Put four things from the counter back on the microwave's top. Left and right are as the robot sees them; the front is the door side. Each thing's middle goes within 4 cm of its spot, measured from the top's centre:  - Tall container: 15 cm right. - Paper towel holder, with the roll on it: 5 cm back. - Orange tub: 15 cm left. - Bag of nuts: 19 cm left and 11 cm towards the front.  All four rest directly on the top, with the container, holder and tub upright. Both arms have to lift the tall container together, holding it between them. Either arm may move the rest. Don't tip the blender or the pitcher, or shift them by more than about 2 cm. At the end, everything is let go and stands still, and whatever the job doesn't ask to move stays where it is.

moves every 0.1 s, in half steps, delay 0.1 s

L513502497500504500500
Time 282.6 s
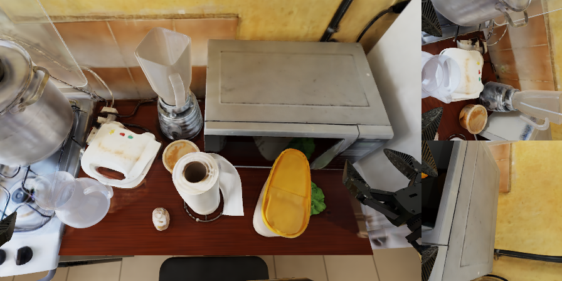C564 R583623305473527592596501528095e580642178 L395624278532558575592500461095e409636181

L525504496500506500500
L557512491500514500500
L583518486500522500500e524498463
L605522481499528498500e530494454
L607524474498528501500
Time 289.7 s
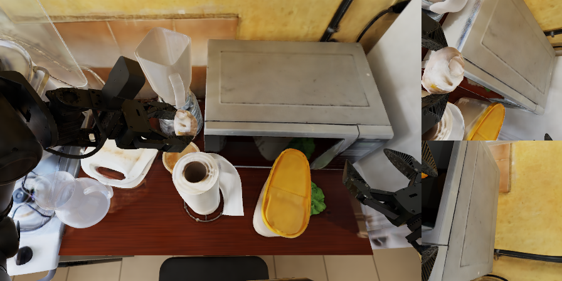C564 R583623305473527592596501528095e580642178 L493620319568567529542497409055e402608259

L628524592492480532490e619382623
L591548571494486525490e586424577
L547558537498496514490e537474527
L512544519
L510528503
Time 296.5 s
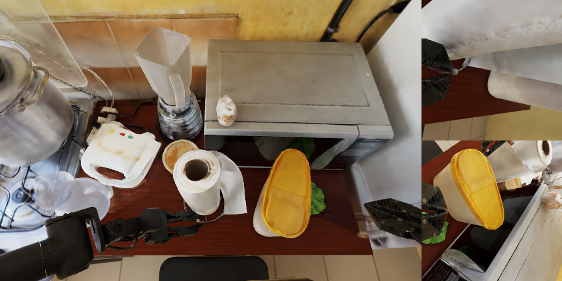C564 R583629272449570550570500572000e614602162 L494688272584553515519499402008e379606223

L503458508
L503480508
L502492506
L502492506
L502492506
L502492506
L504492505
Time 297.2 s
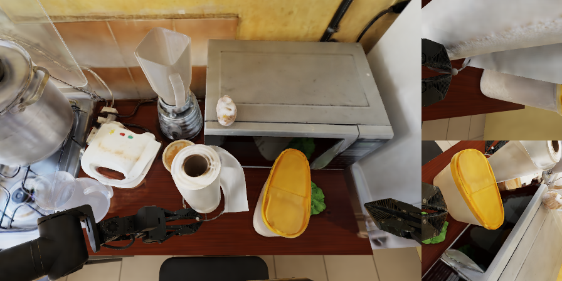C564 R583629272449570550570500572000e614602162 L494683273584552516519500402008e378603223

L502494503
hold
hold
hold
L501488502
L501474502
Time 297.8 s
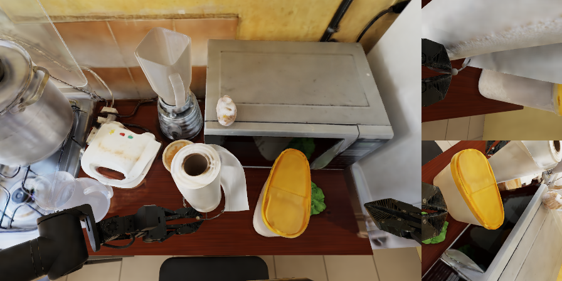C564 R583629272449570550570500572000e614602162 L494682273584552516519500402008e377601222

L501442502500496500493
L503418500
L504392499503496500493
L504378502503494500493
L506372501503496500493
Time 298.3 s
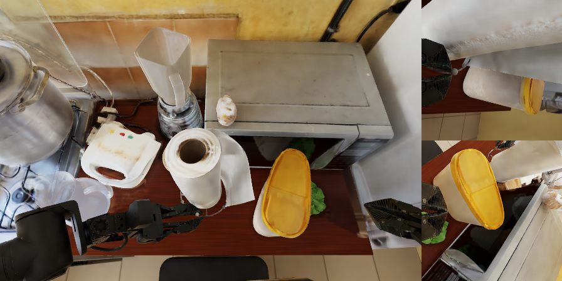C564 R583629272449570550570500572000e614602162 L495660273583552519524498403008e374590219

L504374502503496500493
L505374503504494502493
L507374505507494502493
L531382511507494502493
L553394519507490502493
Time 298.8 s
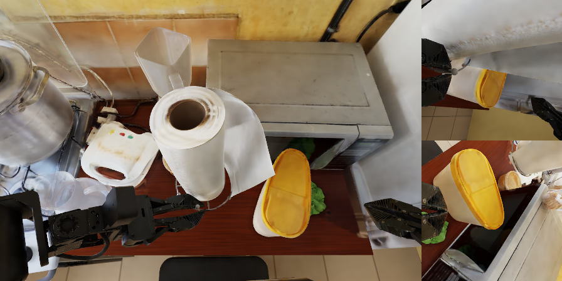C564 R583629272449570550570500572000e614602162 L497629273581553525531497405008e376581222

L591420522509492498493
L612448529509492498493
L627470522503492498493e638632692
L627486522502492499493e659608660
L627492530496492495493
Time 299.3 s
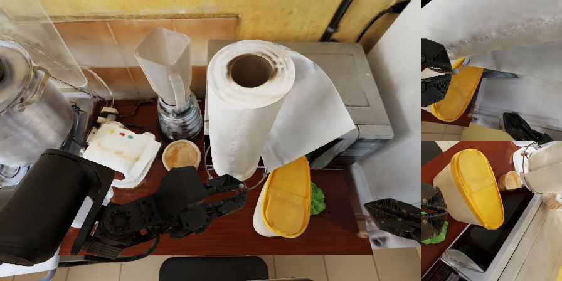C564 R583629272449570550570500572000e614602162 L524617281577552537542501409008e395600255

L617502545497490500493
L598502570500488500493
L582504588500488500493
L558506607500486503493
L548506613500486503493
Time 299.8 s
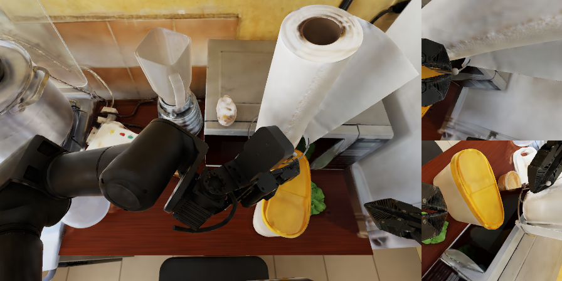C564 R583629272449570550570500572000e614602162 L547617300573552545552499415008e423606274

L541504618501486502493e560498519
L540506616500486500493e562498517
L540504616499486498493
L540504619498486501493
L542506615500486503493
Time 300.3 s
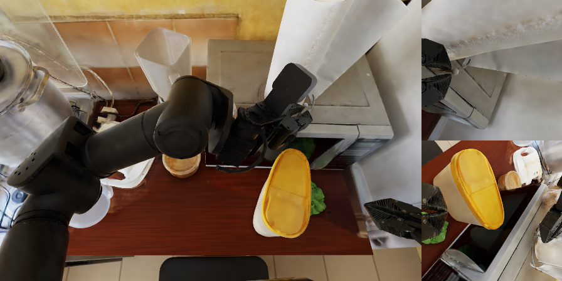C564 R583629272449570550570500572000e614602162 L558618331567552554563499422008e438602279

L540504613501486502493
L534506598501490502493
L527508586500490503493
L521520560500492503493
L515532539
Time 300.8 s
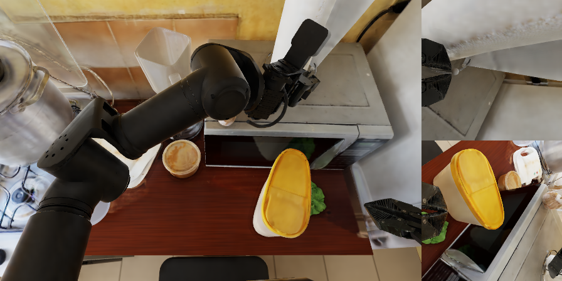C564 R583629272449570550570500572000e614602162 L566619355561552560570500429008e452596282

L508534517
L502526509
L504514502500500500514e495488504
L502510499500500500512e494482505
L494506502502500503509
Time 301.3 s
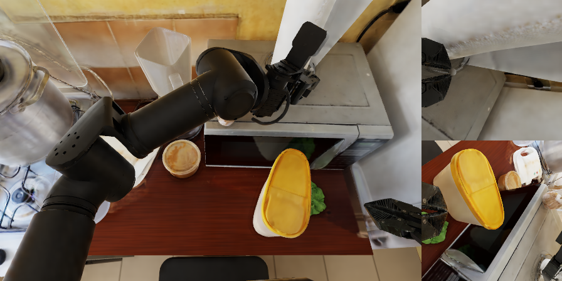C564 R583629272449570550570500572000e614602162 L568623357562551560571499429015e454594282

L493512501
L497512500
L497512500
L499510498
L499506498
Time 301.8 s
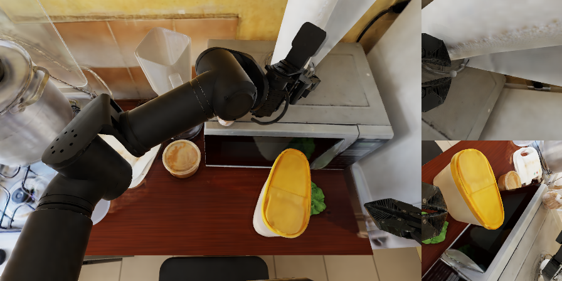C564 R583629272449570550570500572000e614602162 L567624358561551561571500429018e453593282

hold
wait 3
R499500498 L491492489
R498502497 L480484478
R496508495505502503500 L458462449500502500532
R495512494508504507500 L439446426503504500532
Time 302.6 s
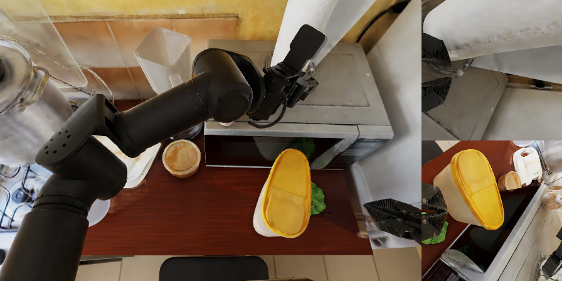C564 R582629272449569552570498572000e611603160 L562622352560553560571501429025e446594281

R492520486507508509500 L433446408511514501524
R490522485510508510500e434504445 L431460396518524504509
R488528481511510514500e415502437 L430474392522528506500
R490534477512512516500 L432478388523528507500
R488538479516514518500 L432498388534530511531
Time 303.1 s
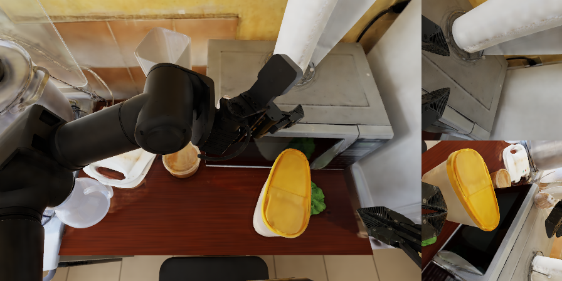C564 R580634269447557562574496567000e595604148 L544613326569547555555516418049e421596276

R484540477516516520500 L435512388543534512531e397528441
R484542480517516522500e412478459 L442544390548534516523e402538427
R482544484519514521500e434472471 L449554400551532513509
R482558484513514520500 L458576401548532516500
R479558493515514519500 L462584410549530517500
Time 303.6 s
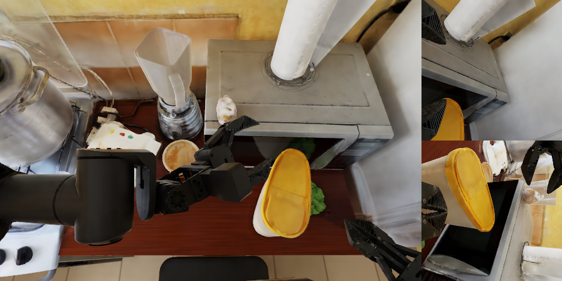C564 R575645265447537577582497558000e575605140 L530619303580529553527561426079e398601260

R477562510519514518500e475524507 L468598413552528518500
R474570518519512518500e492534516 L471610414555530518500e453512427
R469572525515508513500 L482638425553528519500e479532450
R472564532513508510500 L492662441552524520500e505548473
R479550534513508510500e512546529 L510666464537516514500
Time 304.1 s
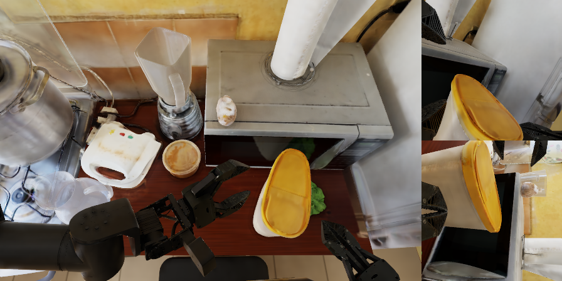C564 R570661270452518586587498549000e569614144 L526642289588514546504593463079e390606248

R481544530512506509500e527536527 L527648489519508508500
R480538520508502507500 L529602505517506505500
R484532518507502505500 L525582506512504503500
R491518515e530512515 L517552505507502502500e527536499
R495510509e545498508 L512534499504502502500e517526492
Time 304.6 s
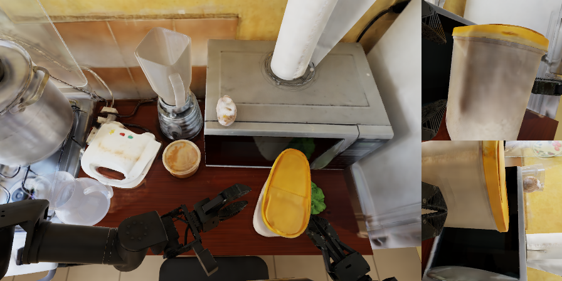C564 R567669276456508589590500544000e571621149 L532668288589512543498597476079e399617250

R493506501 L505512503
R496504498 L504502502
L504496502
L503496500
L503496500
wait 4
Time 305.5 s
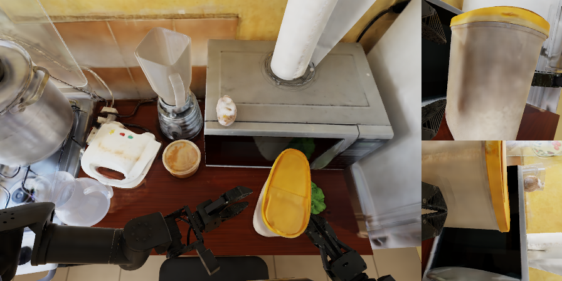C564 R566670276455509589589500545000e576621149 L532670288589512544498597477079e401620250

R475500504 L519500492
R452500510 L537500486
R461500508e518494501 L533500487
R481498505e541490504 L519500492
R484502500 L513500497
R483500501 L515500493
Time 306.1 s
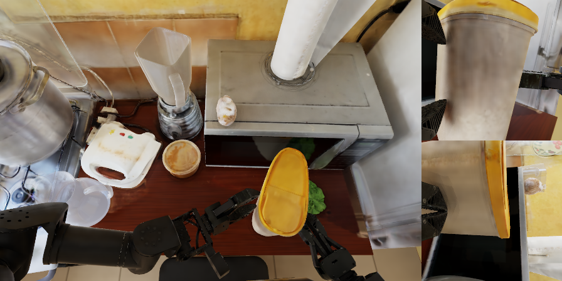C564 R560670277456509589590499544000e579619149 L538670287589512544498597478080e404623251

R484496500e541488506 L514494489
R484490500e553482506 L513488487
R481476495503494500500 L510474487
R482464496503494500500 L510462487
R483448501e532468493 L510446487
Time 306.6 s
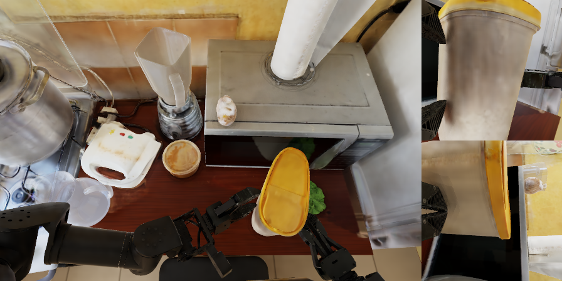C564 R560668277457510590590500544000e586616149 L538668288588513545497597477080e404622251

R486438501e538460493 L512436486e487492493
R483458498503494500500 L510454487e491498492
R483480498 L510478484
R486492498 L512488483
R486490501 L512488483
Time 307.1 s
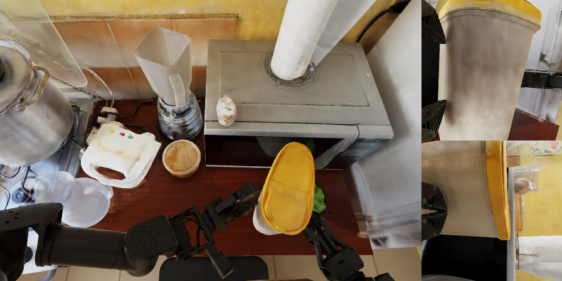C564 R560662277457509590590500544000e590610148 L538662288588513545497597477081e402621250

R486490501 L512488483
R486490501 L513488485
R486490501 L513488485
R486490501 L513486485
R486490501 L513486485
R486490501 L512488483
R486490501 L512488483
R486490501 L512488483
R486490501 L513486485
R487480500 L513476485
R487470500503494500500 L513468485
R486444501506492501500 L512442486
R484426500506490501500 L513422487
R484398500507488499500 L513396490
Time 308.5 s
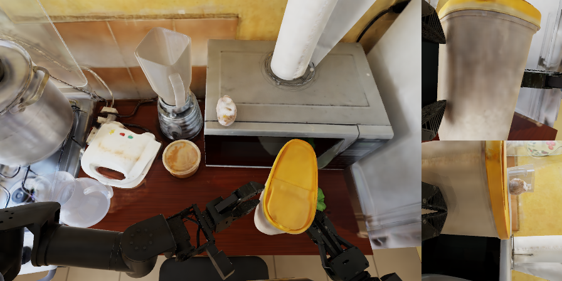C564 R561653278455508589589500545000e592605147 L538654288588513546497597477081e401619251

R483382498507486499500 L513378487
R483374498507484499500 L511368489500506497500e487480503
R482376496507484499500 L511370489500506497500e490484503
R482374496507484499500 L511370489502504496500
R482378496506484498500 L512372486502506496500
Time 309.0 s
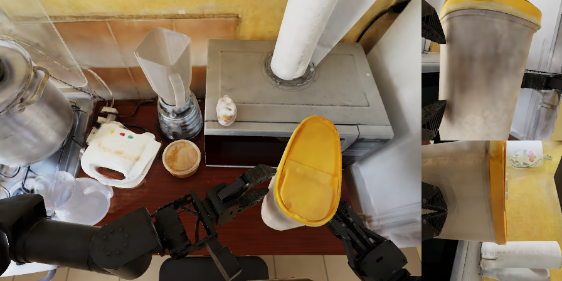C564 R561624278448504585585499552000e598590145 L539625289588515545496597476081e398613253

R483378498508486497500e503440495 L513368487502506496500
R483380498506486498500e501444494 L514368492503506498500e519488528
R496390521509492498500 L526376510503506498500e534494537
R505402542510496497500 L533390532503504498500
R512432564512506499500 L544422562506502498500
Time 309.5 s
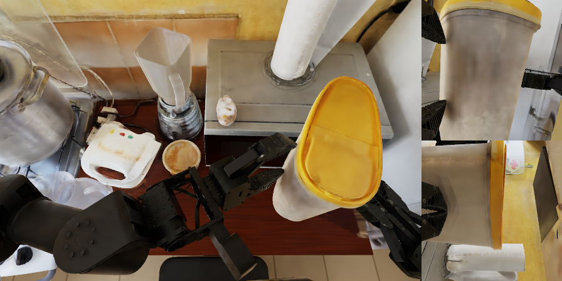C564 R564597284445500583583497555000e604580147 L542598295588516544495597475081e404609261

R517460580513514497500 L551450585506498501500
R519480586512514499500 L556474591504498502500
R524484588512514499500 L558480590506498501500e564500536
R526490589509514498500 L561488587503498500500e570504534
R532490589506516498500 L565492586501498502500
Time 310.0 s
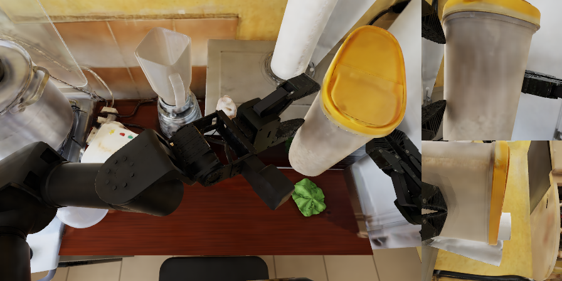C564 R576593307462494592592492537000e619587163 L554593320586517549494597477081e419606272

R535492587506516498500 L570494583
R539492586504516499500 L573494583501500502500
R542494586502516499500 L576498580
R545492587503516498500e531510585 L577498579503500500500
R541494582503516498500e526506581 L575500573504500502500
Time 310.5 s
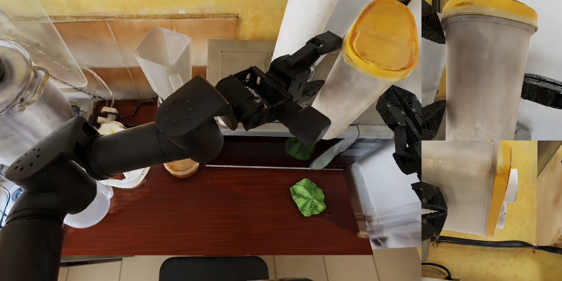C564 R591595330482494598598491518000e630590184 L571594345584518552494597477081e438602279

R542490579504516499500 L573500567502500503500
R530492568504512499500 L562504556
R524502557502508499500 L557510544
R512514539 L544522524
R504524525 L532530505
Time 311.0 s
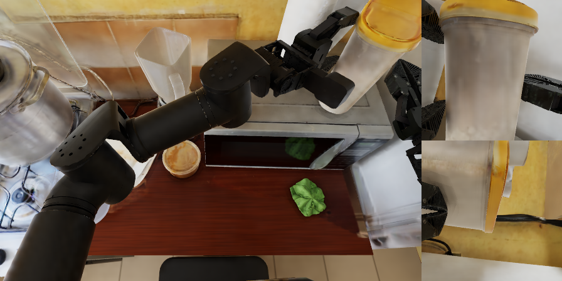C564 R603597345494493600600492505000e634588199 L583597362583518554493597478081e455595282

R497522512 L525526493
R492516506 L520516490e506448508
R496508498 L508508491
R499504493 L498504494
R507500489 L489502499
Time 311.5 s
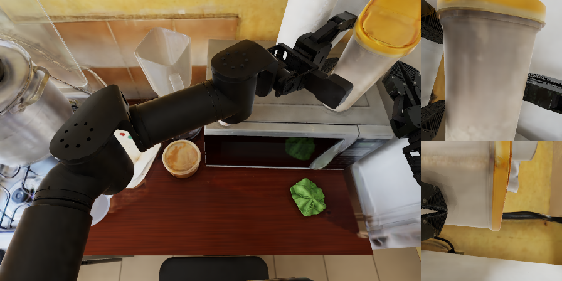C564 R604600347493493600599491506000e635587202 L584600363583518552493597478080e457588283

R511500489 L482502506
R509498493 L485502510
R505500496 L492502506
L495502504
L495502504
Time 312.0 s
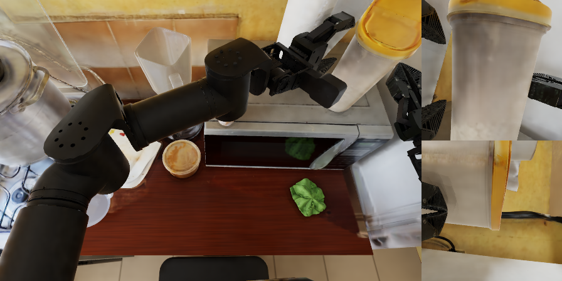C564 R606600345493493599599491506000e634588199 L583600363584518551493597478080e455588283

L495502504
hold
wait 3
R500500484 L485498491
R501502466 L471494482
R508506423 L437486458
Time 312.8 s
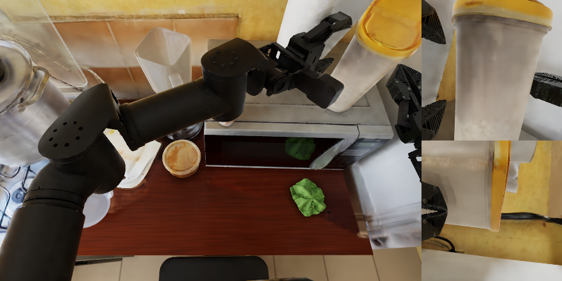C564 R605600342492493599599491507000e632589193 L579600362584518552492597478080e448588282

R511510387 L409478439
R495522377497490487540 L394474430500498500500
R470532381495478471540 L394474426
R454538406493470462533e455484416 L394478420500500500500e383520457
R441538432491464456515e473482453 L389484427500498503500e388524448
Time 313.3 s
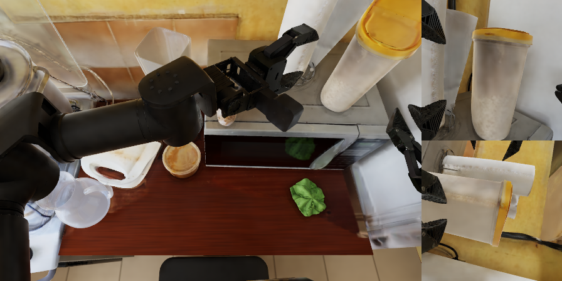C564 R597606314473498596593472525035e623591169 L552595346582520553491597478080e420588277

R432532446494460454505 L390496424498498504500
R429532452494460454500 L389498427499496506500
R421540455496460452500 L389502427498494507500
R409544455497458451500 L389504427498494507500e407502410
R396554462501462456500 L387508431498496507500e409500396
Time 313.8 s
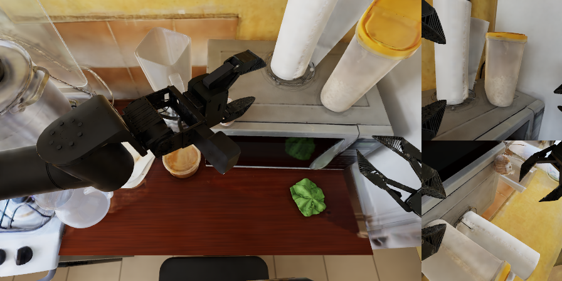C564 R577617301444522580556439556039e622586166 L523596327579526556486596475080e393587257

R387560469506464459500 L384512433496496508500
R383570477510470467500e527510547 L381516439496494508500
R384572485513474475500e531516562 L382516443498494507500
R383570493516478482500 L380524447496494508500
R381574497519482485500 L377528454496494508500
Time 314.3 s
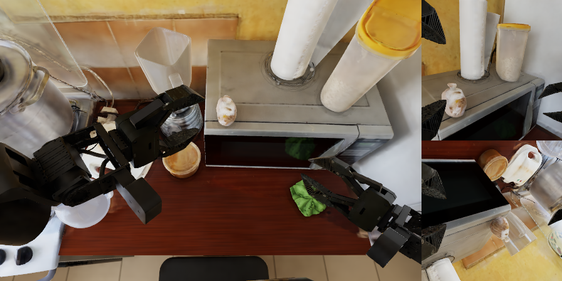C564 R550635297436533569520420557039e629585183 L493600311575533558480594471080e375579224

R379580495519482485500 L375532458496494508500
R375580493519480485500 L372540463495494509500
R376582491519480485500 L372542466495494509500e521424387
R371586484518476484500 L370544467493494508500e529424411
R368600481518474481500e392532755 L377548467492496509500
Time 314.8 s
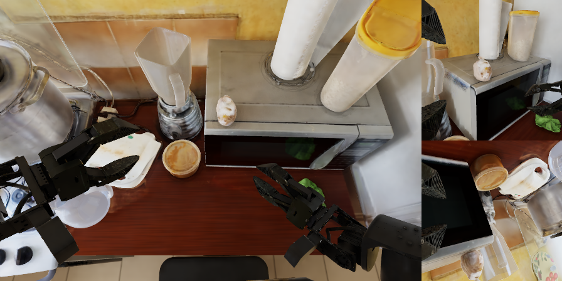C564 R525653300434527570504408540039e629585229 L462609300571540558475591468080e375565192

R366604481519476482500 L383542470493496508500
R387604489516482485500 L399534475495496507500
R406602500517484486500 L413530479497494505500
R436586512517488489500 L435524482497496505500
R454570513515492490500 L448518485
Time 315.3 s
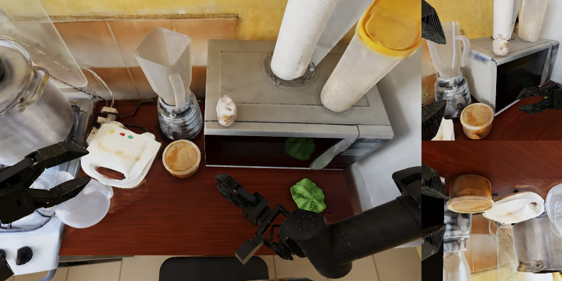C564 R501677303428525565486403522039e606598264 L438617293567546558471588464080e380558182

R473546511511496494500 L464512490
R480530503505496496500 L475510494e504488502
R488514501 L490504497e502488503
R492502499 L497504500
R496500498
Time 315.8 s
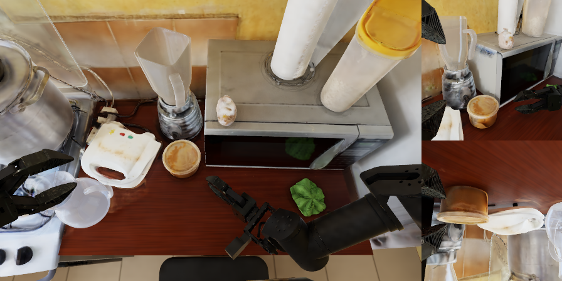C564 R497684305428524565482403516039e598605267 L433619292566547558471588463080e380556181

hold
hold
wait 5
R491500512
R483502524
R468504540
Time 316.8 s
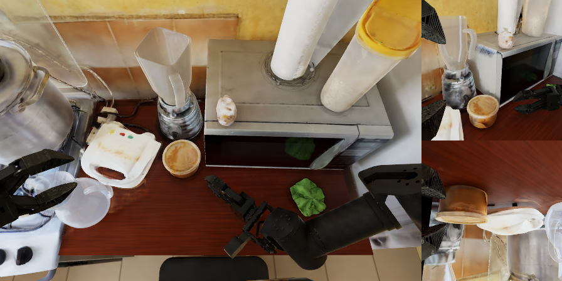C564 R496685307428524565482403516039e596606268 L433619292566547558470588463080e380556181

R458506551
R458506543
R463508531
R476508519
R484506512
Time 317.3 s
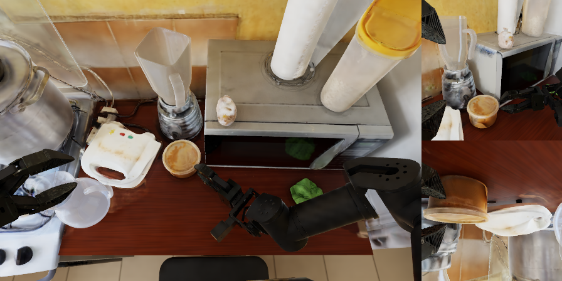C564 R487686316428524565482403515039e590607271 L433619292566547558470588463080e380556181

R494504505500500500461
R497502500500500500461
R500500500500500500470
R500500500500500500489
R503504500
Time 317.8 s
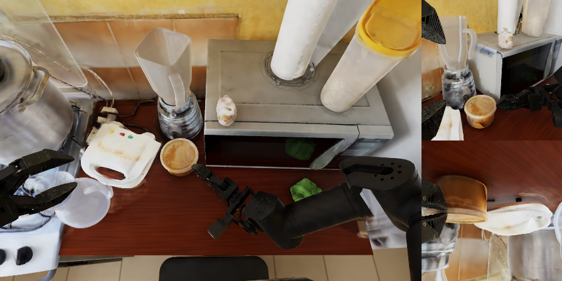C564 R486686317427523565482403515005e588608271 L433619292566547558470588463080e380556181

hold
R503496500501500502500
R502490499502500503496
R503472498507500509496
R505454496511500514496
R506440498515502516496
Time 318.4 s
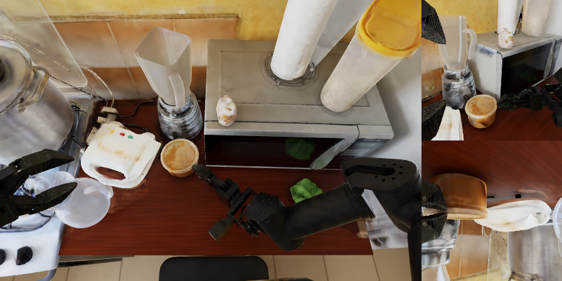C564 R486683316426518565487402512005e590608270 L433619292566547558470588463080e380556181

R506432501518502519496
R500452500513500513496
R500478503504500505496
R497486502
R497486505
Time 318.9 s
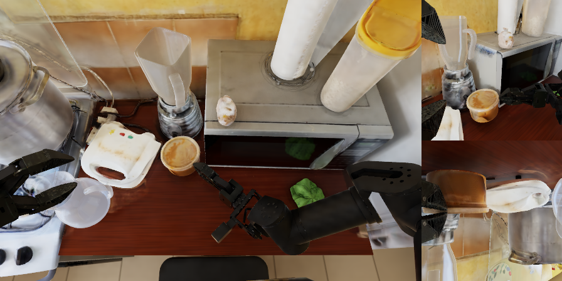C564 R487676315426509567493400506005e592608269 L433619292566547558470588463080e380556181

R497484505
R497484505
R498486504
R500492503
R498496501
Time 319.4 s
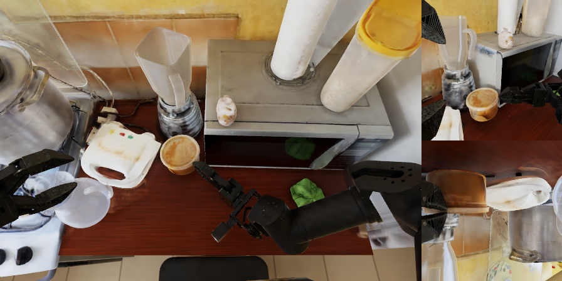C564 R487675316426508567494400505004e592608269 L433619292566547558470588463080e380556181

hold
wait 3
R498482497
R498466494
R496426488501500502497
R495394484
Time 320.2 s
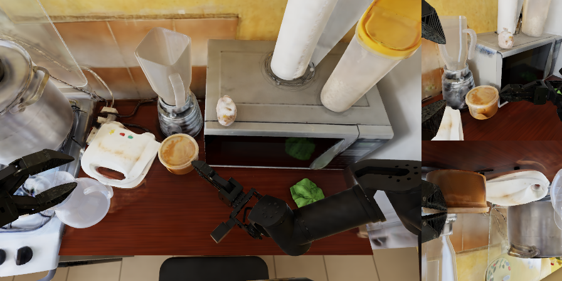C564 R487667314426507567494400505004e594604270 L433619292566547558470588463080e380556181

R491372479502502503497
R492366481
R491368479
R491366479502502503497
R494364479
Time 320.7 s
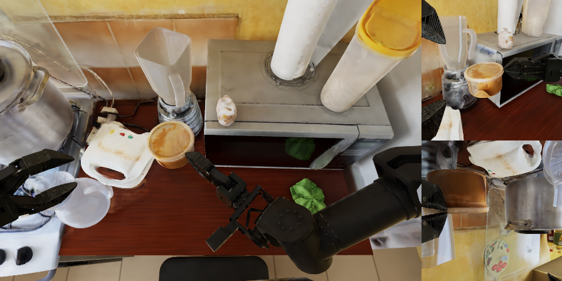C564 R485634309427505569496400503004e600590271 L433619292566547558470588463080e380556181

R494368477501502502497
R512364486
R525364490502502503497
R556376510505506503497e572436446
R576388519505506503497
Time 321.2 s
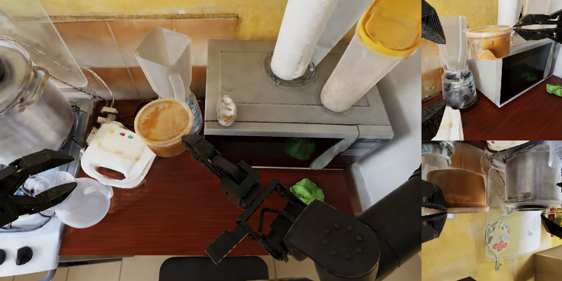C564 R489603305428504569497400503004e609577264 L433619292566547558470588463080e380556181

R599410542503510500497
R611420558504512499497
R613444586506512501497
R608462606504512502497
R599492620500514500497
